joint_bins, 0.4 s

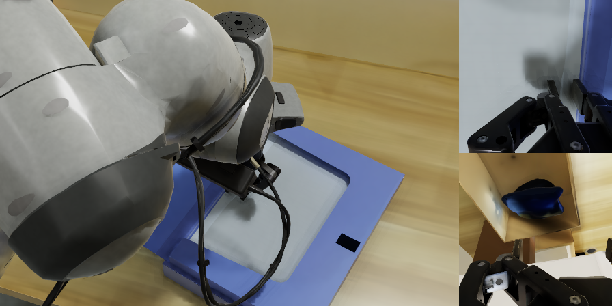R joints -4 -62 -8 -162 -3 126 -7, 347 -361 376, 45 2 -89, -1 100 1, 87. L joints -85 24 67 -146 -45 147 20, 434 215 56, 0 0 -100, -2 100 0, 22. Camera -78 -110 954, 50 33 -80, 55 -83 0

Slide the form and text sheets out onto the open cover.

128 128 128 128 128 128 128 254 122 120 148 122 141 126 132 0
